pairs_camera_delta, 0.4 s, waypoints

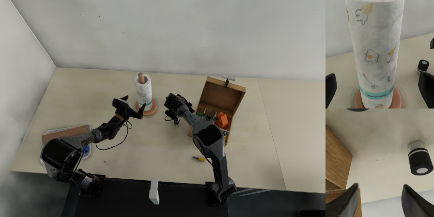R 123 -27 1065, 36 1 93, -75 -59 30, 50. L -143 -34 961, 43 -61 67, 89 40 -21, 99. Camera 1021, 1 -48 -88

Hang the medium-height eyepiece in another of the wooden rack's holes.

R: position x=-49 y=-25 z=+31 rotation rx=+0.3 ry=-2.9 rz=-6.3 grip=+1 | L: position x=+0 y=+0 z=+0 grip=+1
